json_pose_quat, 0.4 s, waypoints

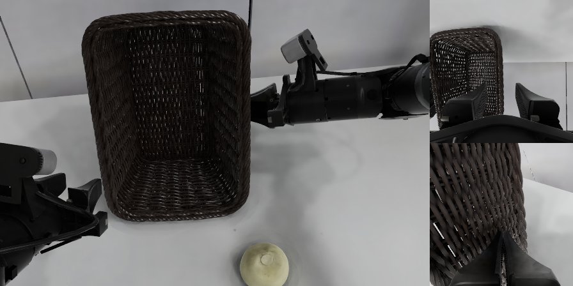R 483 -108 118, 34 90 -29, 77 -44 -47, 0. L 380 112 126, 78 -41 -48, 42 90 -9, 41. Camera 5 11 613, 64 -12 -76, -18 -98 0
{"right": {"position": [0.483, -0.108, 0.118], "rotation": [0.453, -0.754, -0.275, -0.388], "gripper": 0.000}, "left": {"position": [0.380, 0.112, 0.126], "rotation": [0.488, 0.163, 0.845, -0.148], "gripper": 0.041}}

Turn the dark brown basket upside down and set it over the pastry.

{"right": {"position": [0.481, -0.106, 0.117], "rotation": [0.454, -0.754, -0.277, -0.386]}, "left": {"position": [0.418, 0.134, 0.143], "rotation": [0.430, 0.248, 0.824, -0.271], "gripper": 0.038}}
